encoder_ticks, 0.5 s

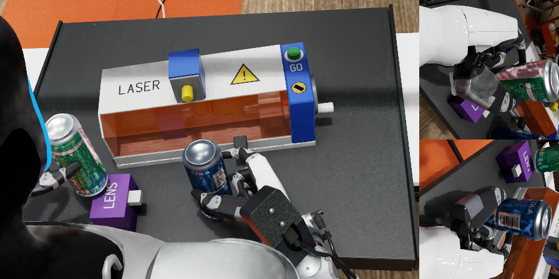R joints -1 -32 33 17 16 -27 -3, 272 -43 79, 25 96 -16, 97 -26 -5, 50, tips 11 70 185, 0 137 184, -11 83 117, -28 85 117, -46 87 119. L joints 14 6 26 -19 -2 2 -41, 267 131 153, 42 -90 -12, -90 -43 3, 51, tips 6 -67 187, -4 -137 182, -16 -83 118, -33 -83 117, -51 -87 118. Camera -117 -199 740, 55 19 -81, 11 -98 -16
2037,1681,2422,2243,2225,1746,2016,50,11,70,185,0,137,184,-11,83,117,-28,85,117,-46,87,119,2212,2111,2339,1834,2024,2071,1582,51,6,-67,187,-4,-137,182,-16,-83,118,-33,-83,117,-51,-87,118

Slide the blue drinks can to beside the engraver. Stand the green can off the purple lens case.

2109,1648,2344,2236,2279,1688,1967,2,11,70,185,0,137,184,-11,83,117,-28,85,117,-46,87,119,2141,2105,2388,1899,2038,2076,1675,4,6,-67,187,-4,-137,182,-16,-83,118,-33,-83,117,-51,-87,118
